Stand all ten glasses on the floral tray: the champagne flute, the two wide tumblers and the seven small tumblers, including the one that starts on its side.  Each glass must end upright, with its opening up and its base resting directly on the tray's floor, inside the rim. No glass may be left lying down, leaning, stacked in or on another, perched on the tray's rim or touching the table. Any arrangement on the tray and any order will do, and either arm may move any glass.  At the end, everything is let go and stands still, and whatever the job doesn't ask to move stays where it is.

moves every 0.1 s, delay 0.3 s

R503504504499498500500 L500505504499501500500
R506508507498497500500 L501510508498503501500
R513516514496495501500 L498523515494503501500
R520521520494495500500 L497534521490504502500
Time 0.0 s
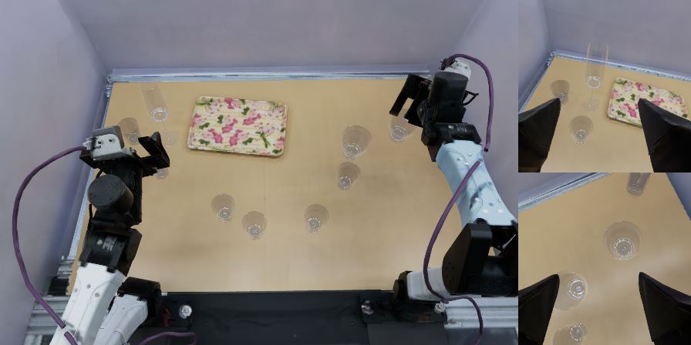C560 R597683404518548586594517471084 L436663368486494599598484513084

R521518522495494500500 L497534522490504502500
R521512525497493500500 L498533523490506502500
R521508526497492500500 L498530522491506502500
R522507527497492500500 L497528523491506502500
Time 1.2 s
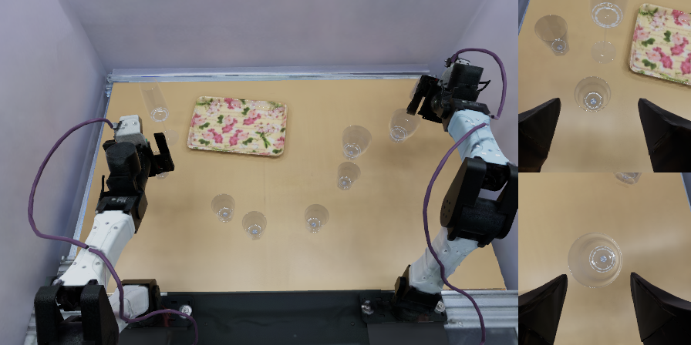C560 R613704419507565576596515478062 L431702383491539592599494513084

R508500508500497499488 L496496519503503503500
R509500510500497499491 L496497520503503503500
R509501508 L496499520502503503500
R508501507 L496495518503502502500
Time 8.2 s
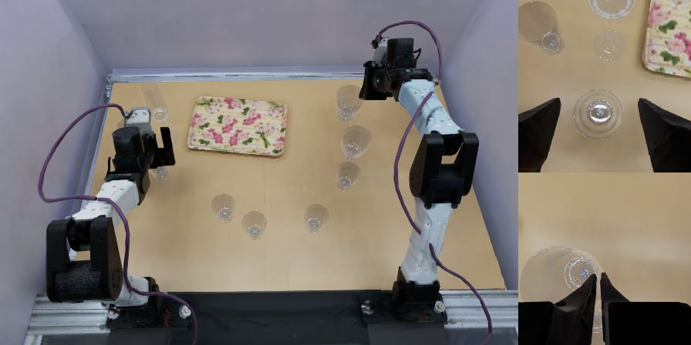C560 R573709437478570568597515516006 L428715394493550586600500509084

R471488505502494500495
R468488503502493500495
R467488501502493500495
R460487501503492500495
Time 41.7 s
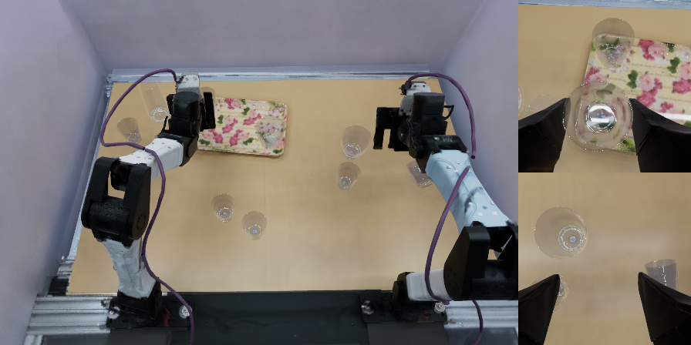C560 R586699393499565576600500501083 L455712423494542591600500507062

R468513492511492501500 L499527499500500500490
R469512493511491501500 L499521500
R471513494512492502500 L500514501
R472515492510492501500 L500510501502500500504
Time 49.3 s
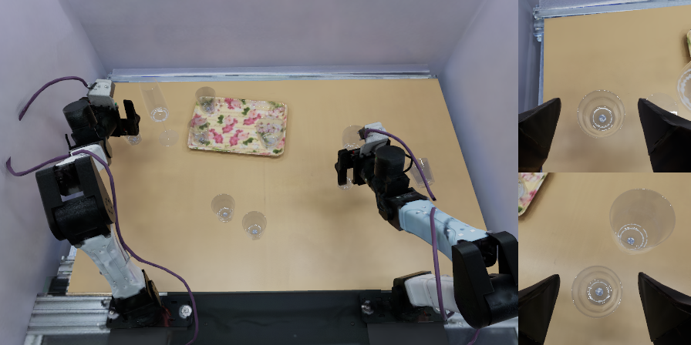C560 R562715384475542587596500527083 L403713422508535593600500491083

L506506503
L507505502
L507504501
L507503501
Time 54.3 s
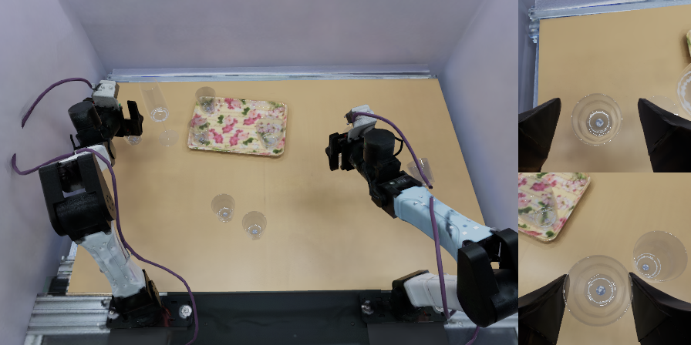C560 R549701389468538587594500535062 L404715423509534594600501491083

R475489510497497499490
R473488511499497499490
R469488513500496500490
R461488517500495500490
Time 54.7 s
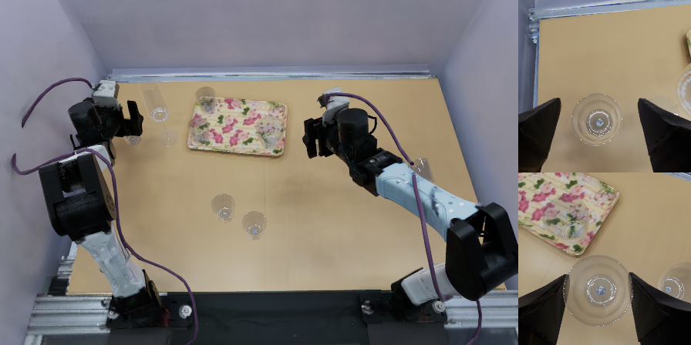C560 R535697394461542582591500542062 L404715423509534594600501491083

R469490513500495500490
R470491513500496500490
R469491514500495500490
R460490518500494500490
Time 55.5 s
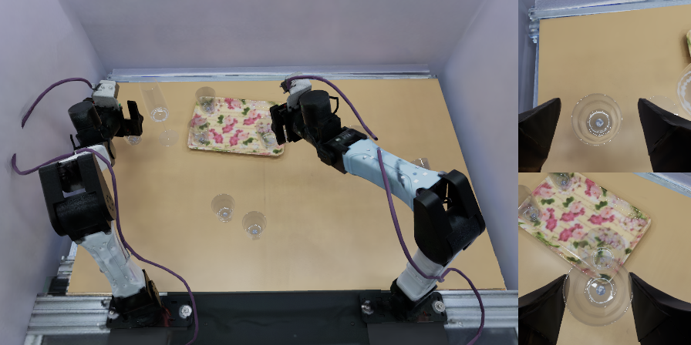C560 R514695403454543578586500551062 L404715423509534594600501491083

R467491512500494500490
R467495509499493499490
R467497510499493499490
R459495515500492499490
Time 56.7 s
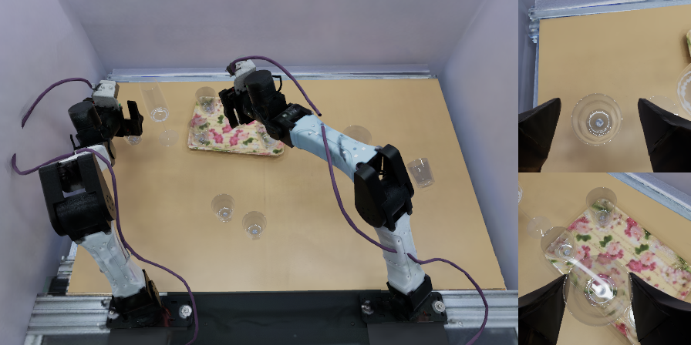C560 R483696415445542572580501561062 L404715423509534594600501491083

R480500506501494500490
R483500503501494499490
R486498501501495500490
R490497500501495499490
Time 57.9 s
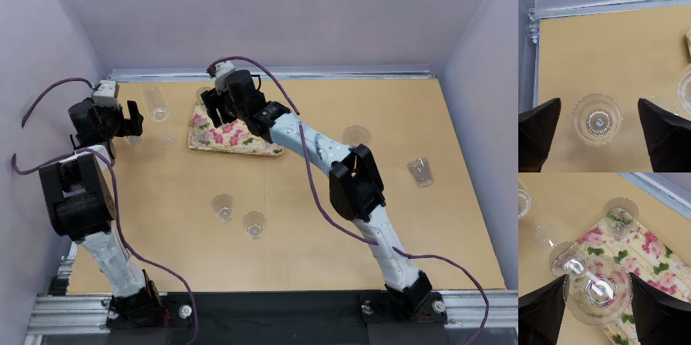C560 R471703420441543568576501565062 L404715423509534594600501491083

R496496498501496500490
R496496498501497500490
R497496499501497500490
R498496499
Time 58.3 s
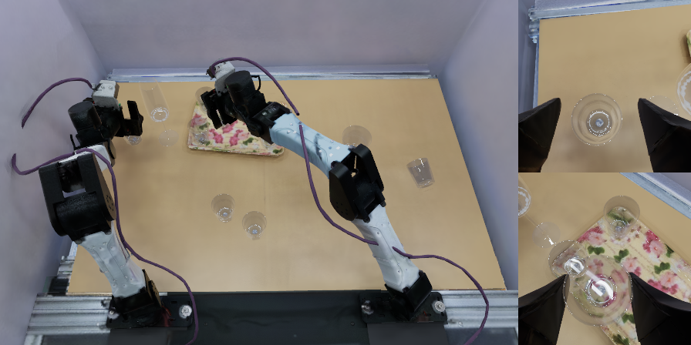C560 R471704420441543568576501566062 L404715423509534594600501491083

R498496500
R499496501
R499496501
R500497501
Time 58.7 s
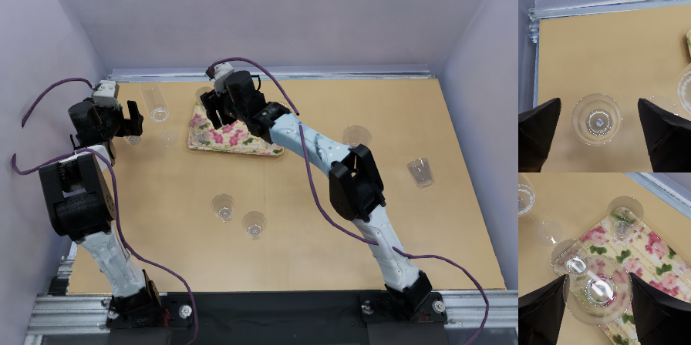C560 R470704420439543566574500568062 L404715423509534594600501491083

hold
hold
R501502500
R501503500
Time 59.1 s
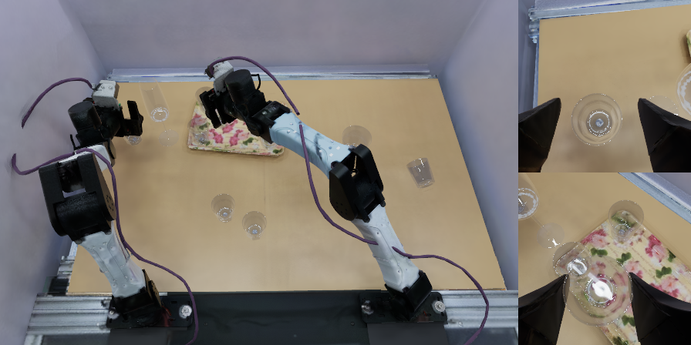C560 R470702420438542566573500568062 L404715423509534594600501491083

R501503499
R501502500
hold
hold
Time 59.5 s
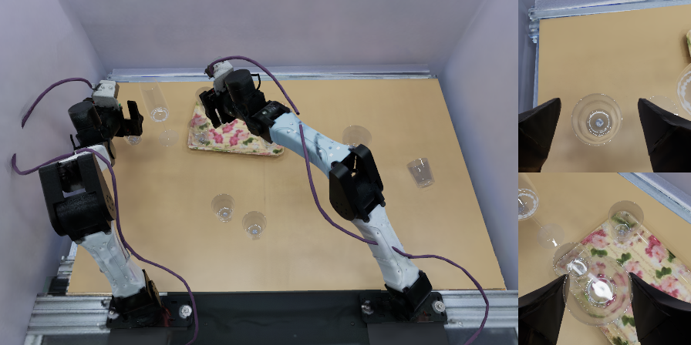C560 R470702420438542566573500568062 L404715423509534594600501491083

R499505500501501501490 L496507501
R498510500502501502490 L493515502501499500500
R497525499 L493525501
R497536498 L494530500500499499500
R498530499 L495525498
R497525501502501503490 L495518497
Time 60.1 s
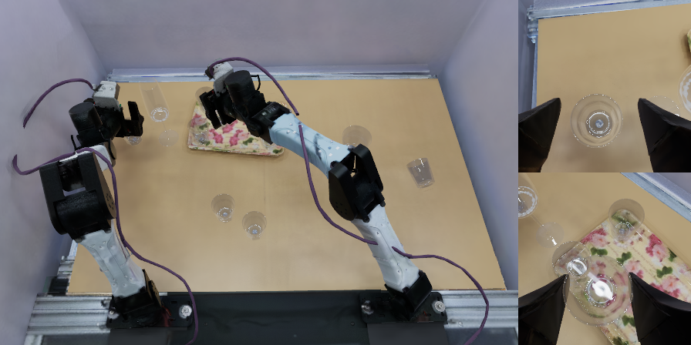C560 R470705420438543566573500568062 L404717424509534594600501490083

R497521503503501503490 L495511496
R498521503502501502490 L495509496
R499522501 L495510496
R500516501 L495510495
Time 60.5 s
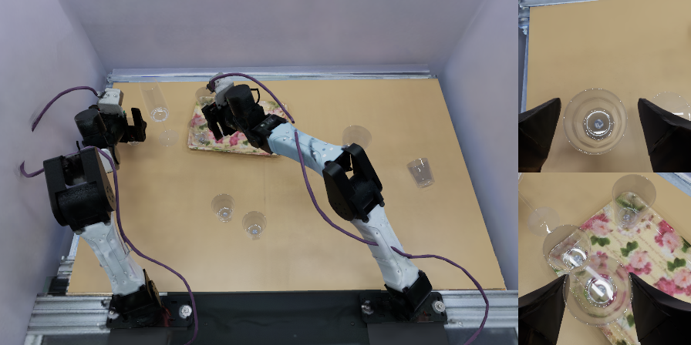C560 R470715418438544565573500569062 L404724425510534593599500490083

R500514500 L495509495
R500512501 L496508494
R500513500 L495507495
R501515500 L495509494
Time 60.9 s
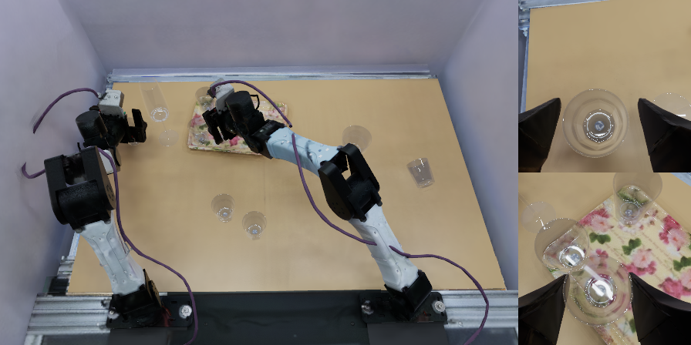C560 R469720419438544565573500569062 L404725425510533594599501490083

R501514500 L495509494498499499500
R501513500 L496508495
R501511500 L497505496
R501510499 L498504497
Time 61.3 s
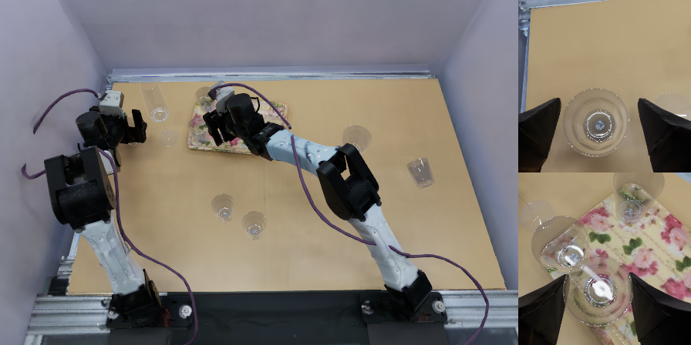C560 R469722419438543566573500569062 L404725425509533594599501490083

R501509500 L498504497
R501508500 L498504497
R501507500 L500503498
R501507499 L501502499499499499472
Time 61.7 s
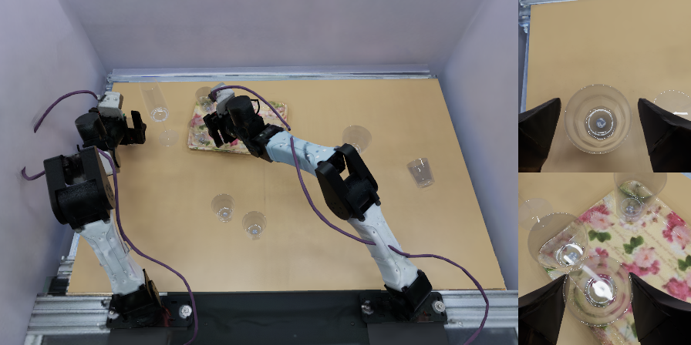C560 R469724419438543566573500569062 L403726424509533594600501490083

R501506499 L501501500499500500472
R502505499 L501501500499500500479
R501502500 L501501500499500500493
L501501500499500500493
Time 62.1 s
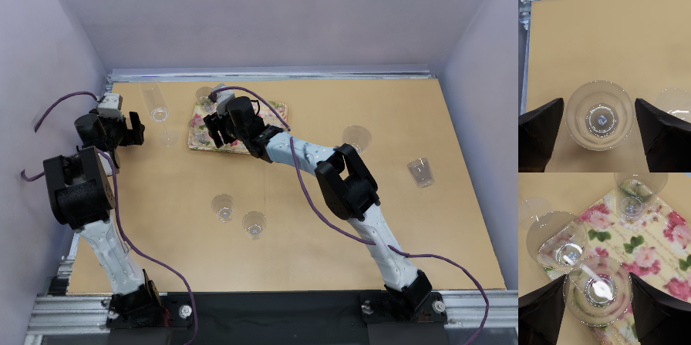C560 R469725419438542566573500569062 L403727424509534594600500491070

L500501500499500500493
R501500500499500499514
R501500500499500500509
R500500499499500500508
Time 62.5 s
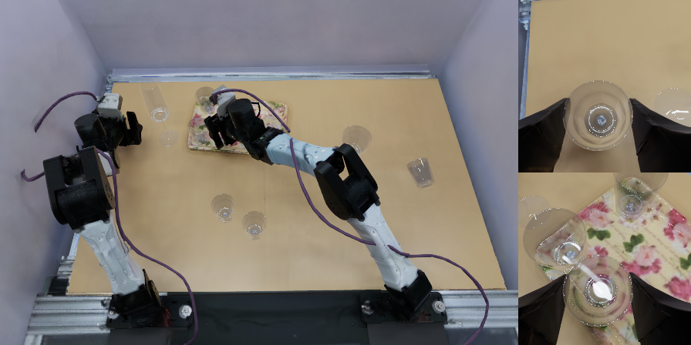C560 R469726419438542567573500568062 L403727424509534594600500491062

R500500499
hold
hold
R502496498498500498500 L501496498498499499490
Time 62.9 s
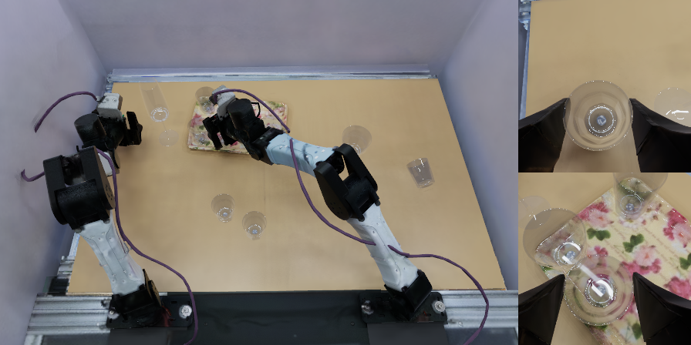C560 R469726419438542567573500568071 L403727424509534594600500491062

R504492496497500497500 L501491496496499498490
R504470497497500497500 L503469496497498499490
R503444498 L505448496497497499490
R513435499498501499500 L505435492500496500490
R527436498498503498500 L502423493506495502490
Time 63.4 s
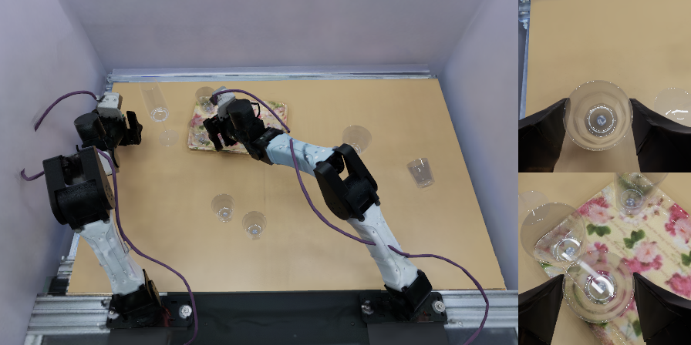C560 R470727418439543566573500568071 L403727424509535593600500491062

R540445495496504497500 L503422491508495503490
R537458497497503497500 L503439493508496502490
R546475496494504495500 L504453483506495501490
R550490493492505493500 L505462474506494501490
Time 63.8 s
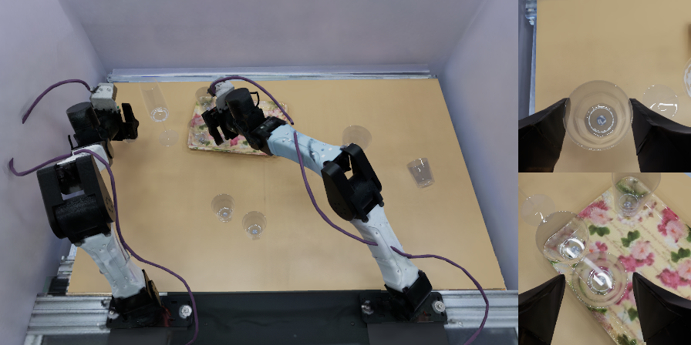C560 R472717417441548564573500568071 L403715420507541591600498494062

R555497488490504491500 L507465463506492501490
R543492490492503494500 L507469470506494502490
R543486490493503495512 L509473472506493502490
R545484490493503495512 L513481472506492502490
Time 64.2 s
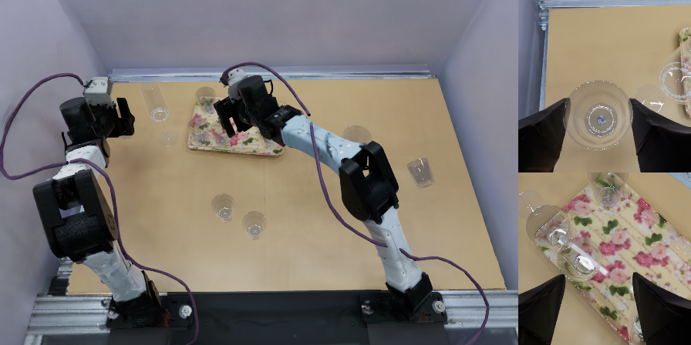C560 R481710417445552565576500565071 L404706415503540592600498497062

R551488486491503493509 L517489463504490501490
R542488489493502495500 L513486472505492501490
R544489488493502495500 L519480485507491501490
R545491486491502494500 L527481495508491501490
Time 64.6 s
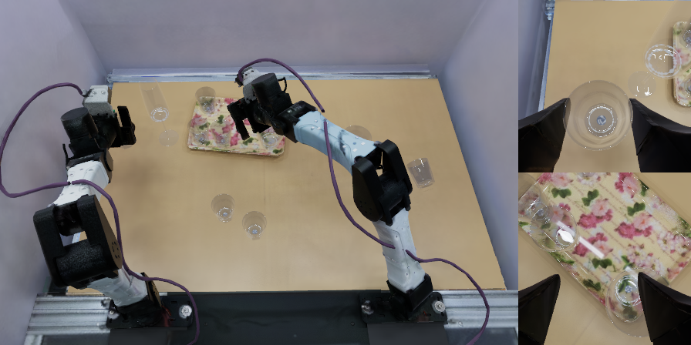C560 R495711414453563562580500561082 L409703403497540592600499503062

R550493483489502492500 L539487497506491501490
R542490487492502494500 L530485498507492501490
R543489486492502494500 L523481505508490501490
R543489484491501494500 L521482509508488500490
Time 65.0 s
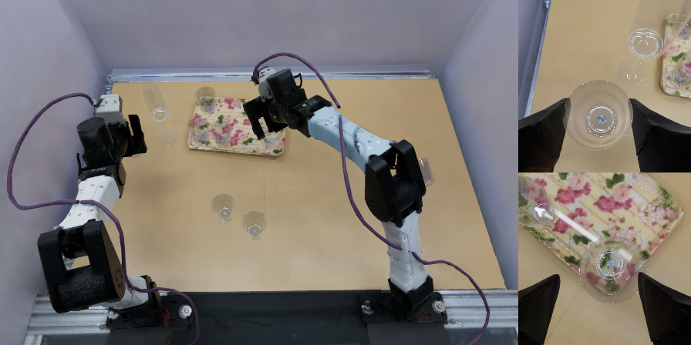C560 R505711413458568560582500557082 L415702397492540591600499509062

R549491481489502493500 L529483513507488500490
R543491484490501494500 L527483514508491499490
R544491483490502494500 L525481518508490499490
R543490482489502494500 L524479520509489499490
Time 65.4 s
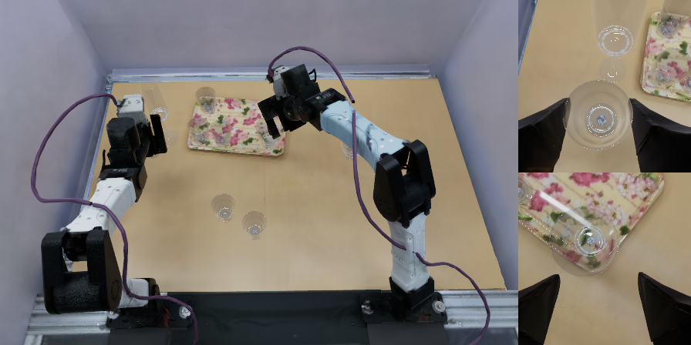C560 R516711411465575556585500553082 L427702397489541591599501512062

R547487481489502494500 L531477523509488499490
R540484485491501496500 L529478520509491498490
R542481486492502496500 L527479520508490498490
R542479485491502496500 L525480520507489498490
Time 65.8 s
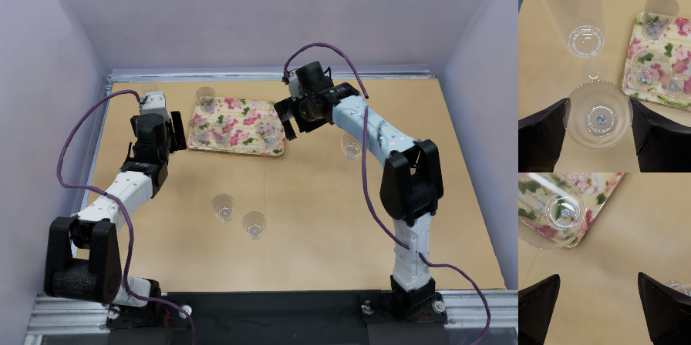C560 R530713408474584547587499549082 L440703400485541590599502515062

R546480483490502496500 L531480524507489498490
R538481485491501497500 L527482519507491498490
R541484483490501496500 L524484521507491498490
R541486481489501496500 L519484525507490498490
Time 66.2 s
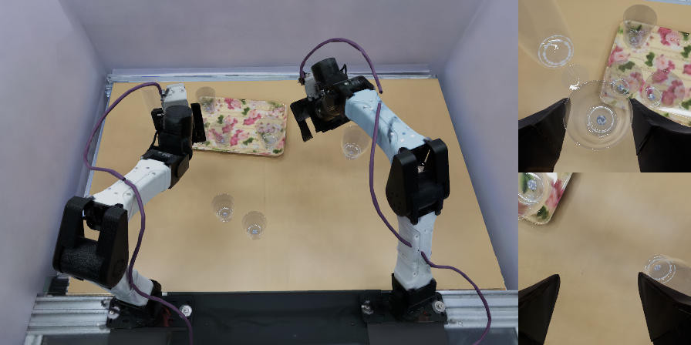C560 R542713406481589540589499545082 L451702406481540590598502520062

R546488480487502496500 L522482532507490498490
R538490483489501497500 L518483525507492498490
R539494482488502497500 L517484524506493498490
R539499481486501496500 L512484527506492498490
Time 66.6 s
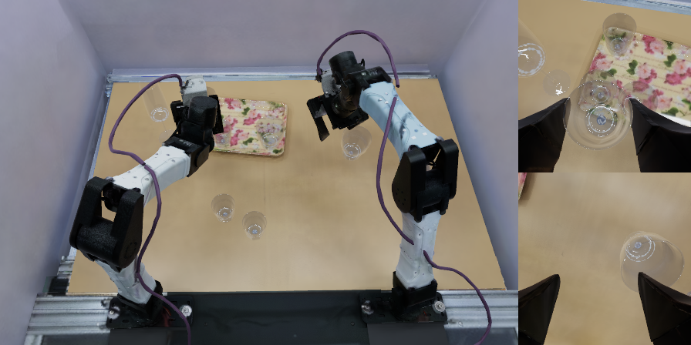C560 R553710404486593534591498541082 L460702412477540589597503524062

R545502480484502496500 L514483536506491498490
R537503483486501497500 L510485527506492498490
R539505481485502497500 L509487524505493499490
R539505479485501496500 L508487524504493499490
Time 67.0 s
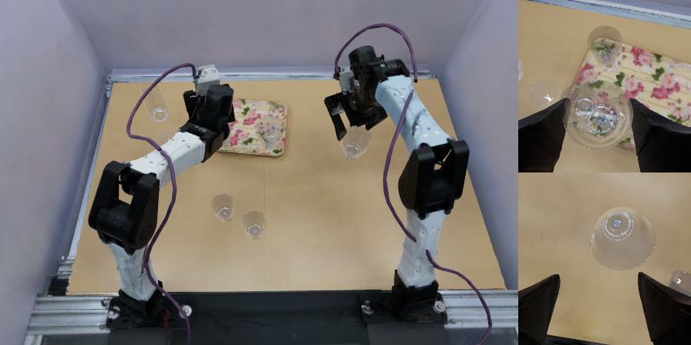C560 R565708402491596528593498537082 L466701420474539588596503527062

R545505480484502496500 L510484533506493498490
R538505482486501497500 L508486525506494498490
R539506481486502497500 L504489522505494499490
R539508479485501497500 L501488523504493499490
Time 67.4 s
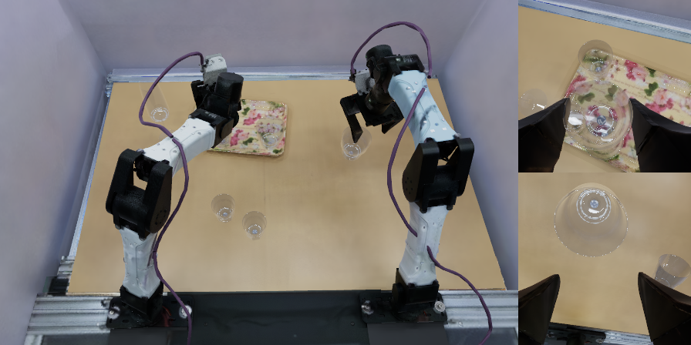C560 R576709400495598519594498533082 L469701429470539587595503531062

R544508479485502497500 L502484532506492498490
R538507481487501497500 L501485525506493498490
R540508480486502497500 L500490519505494499490
R539509480486501497500 L498493517504494499490
